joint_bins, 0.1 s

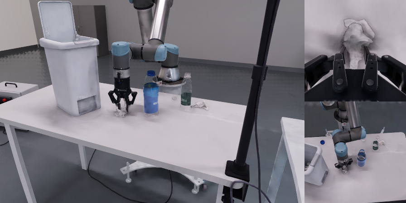R joints 129 -117 -106 -47 89 -6, 532 259 15, 0 0 -100, 71 -71 0, 36. Camera 1030 1127 484, -56 -72 -40, -79 61 0

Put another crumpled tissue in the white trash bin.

128 130 128 126 128 128 47
